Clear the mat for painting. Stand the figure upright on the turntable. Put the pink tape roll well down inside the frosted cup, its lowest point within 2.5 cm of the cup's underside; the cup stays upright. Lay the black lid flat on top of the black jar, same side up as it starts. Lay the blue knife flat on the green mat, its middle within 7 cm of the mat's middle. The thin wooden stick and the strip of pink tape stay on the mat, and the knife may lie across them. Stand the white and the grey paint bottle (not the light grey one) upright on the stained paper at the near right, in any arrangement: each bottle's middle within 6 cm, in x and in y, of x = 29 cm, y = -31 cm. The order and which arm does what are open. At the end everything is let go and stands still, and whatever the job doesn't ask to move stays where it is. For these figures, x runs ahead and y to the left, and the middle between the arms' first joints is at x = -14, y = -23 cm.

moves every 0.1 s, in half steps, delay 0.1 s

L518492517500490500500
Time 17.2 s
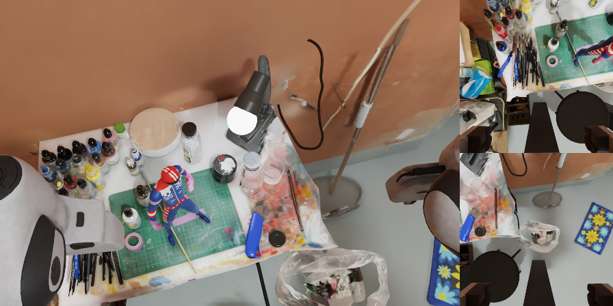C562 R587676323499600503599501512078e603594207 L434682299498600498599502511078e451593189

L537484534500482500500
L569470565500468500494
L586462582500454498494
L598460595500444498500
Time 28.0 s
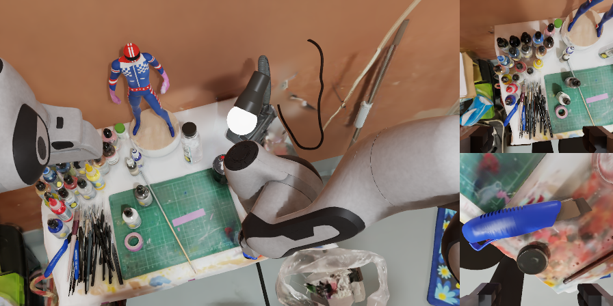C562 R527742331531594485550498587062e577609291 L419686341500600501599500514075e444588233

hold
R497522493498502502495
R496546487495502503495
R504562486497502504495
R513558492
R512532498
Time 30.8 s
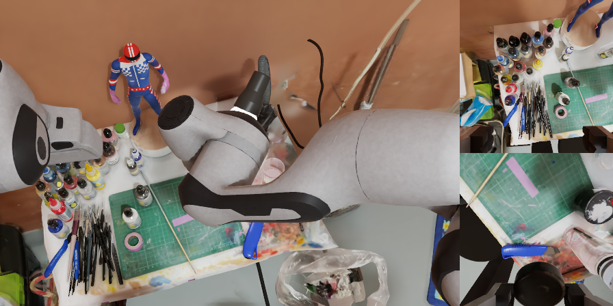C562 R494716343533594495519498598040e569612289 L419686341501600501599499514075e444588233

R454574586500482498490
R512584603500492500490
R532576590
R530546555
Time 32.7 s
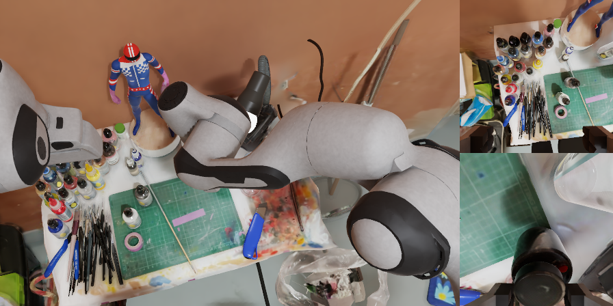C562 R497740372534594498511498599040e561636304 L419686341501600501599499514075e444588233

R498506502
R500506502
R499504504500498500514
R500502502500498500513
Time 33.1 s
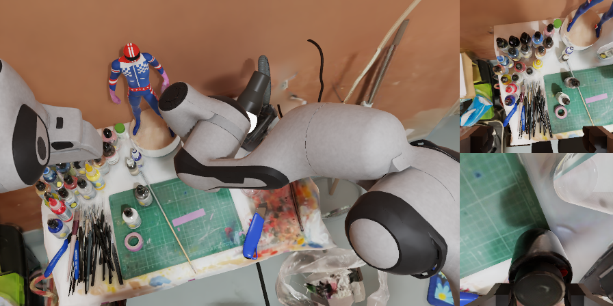C562 R497741372534594498511498599042e561636304 L419686341501600501599499514075e444588233

R500502502500500500510
hold
R490478498502502500500
R479456495500504500500
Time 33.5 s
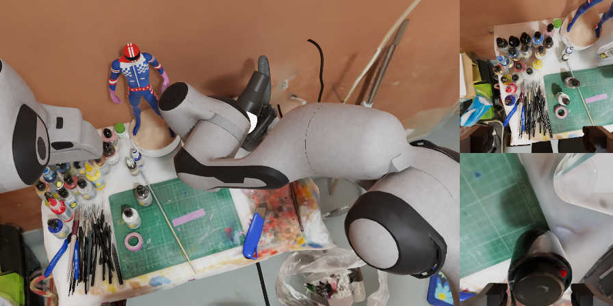C562 R496740372534594498511498599052e560635303 L419686341501600501599499514075e444588233

R456420473500516502500
R442402458499528504500
R434394445501534506500
R436396443501536506500
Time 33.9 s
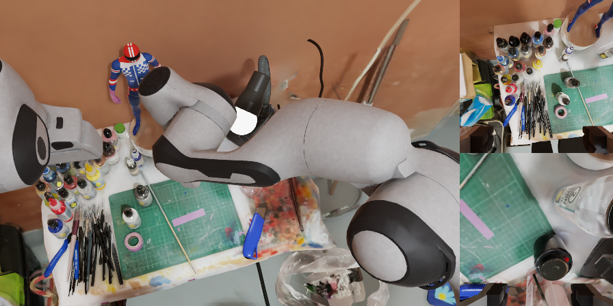C562 R484721365530595493529498596052e559629299 L419686341501600501599499514075e444588233

R466432432503552509506
R494466420504566511506
R537522417508572513506
R559550420510574514500
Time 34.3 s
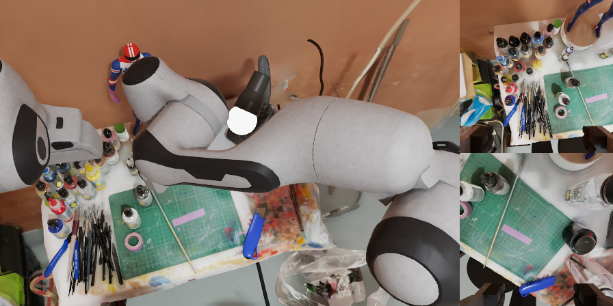C562 R481712350518597486569498572056e563618292 L419686341501600501599499514075e444588233

R576572427512574512505
R577576435515574510500
R577574445515574506500
R578572456515574504500
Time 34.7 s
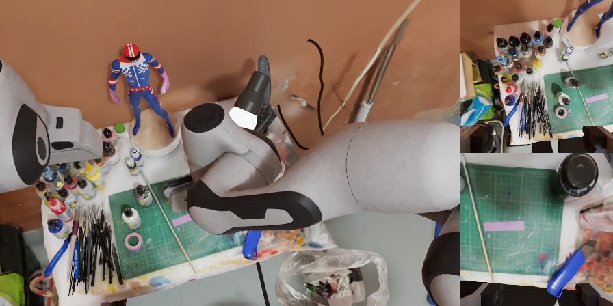C562 R498728336504599489598499522059e570607285 L419686341501600501599499514075e444588233

R573566471516568502500
R569564476516564502500
R549546485512546500500
R534532489508530499500
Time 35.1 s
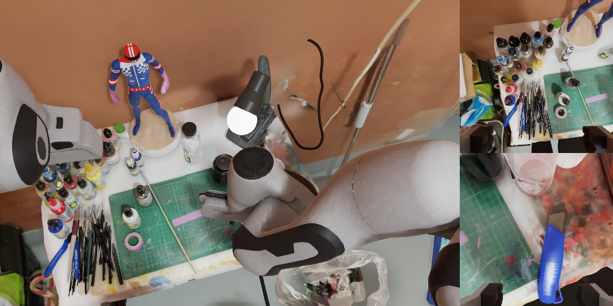C562 R512741331500600499597500476059e571604282 L419686341501600501599499514075e444588233

R512510498504514499500
R504504501
hold
hold
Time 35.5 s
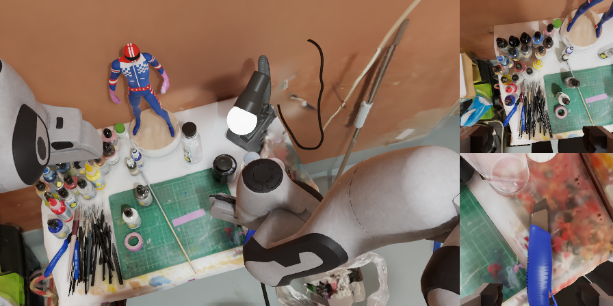C562 R514742331500600500596500471059e569606282 L419686341501600501599499514075e444588233

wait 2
R502522502500500500492
R502546502500502500492
R499562504500502500492
R498558502
R498532502
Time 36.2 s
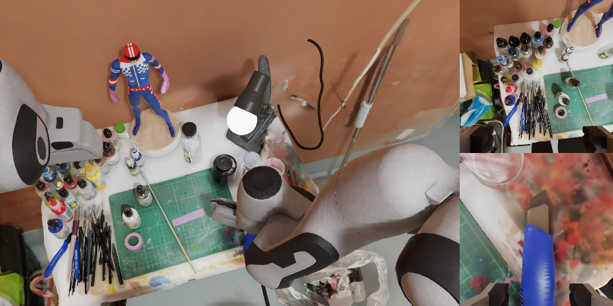C562 R514753331500600500595500470046e565610286 L419686341501600501599499514075e444588233

R500516502
R500502502500500500474
R500500502500500500474
R500500500500500500487
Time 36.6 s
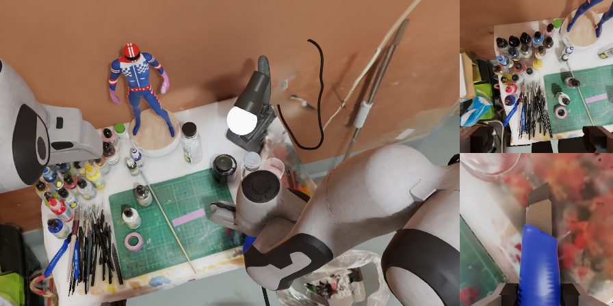C562 R514755331500600500595500470033e564612287 L419686341501600501599499514075e444588233

R500500500500500500488
R498500500500500500488
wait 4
R498482502
R496464501
R454464499500490500490
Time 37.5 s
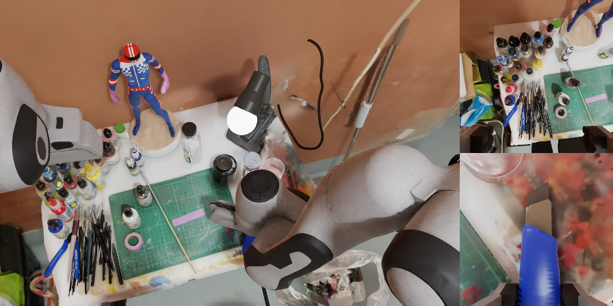C562 R513752332501600501595500470033e563613287 L419686341501600501599499514075e444588233

R416480495498478500490
R382502514498468500490
R381504538500460500490
R397496551500460500490
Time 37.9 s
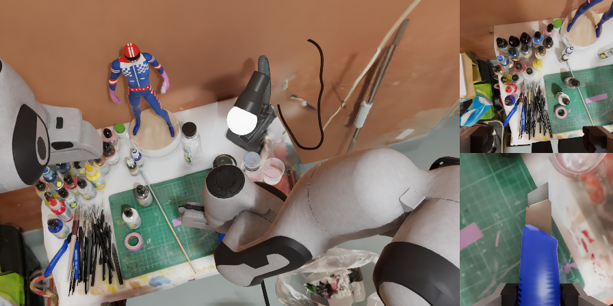C562 R492749335500600501600500493033e559616287 L419686341501600501599499514075e444588233

R406490542498464500490
R437502525498476500490
R465518515498488500490
R491520503
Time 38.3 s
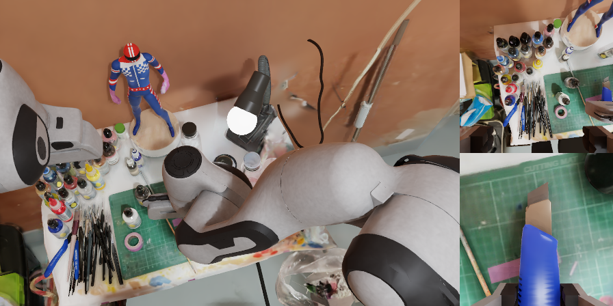C562 R478750341501600500599499511033e554624291 L419686341501600501599499514075e444588233

R496504501
R498492500
R500496498
hold
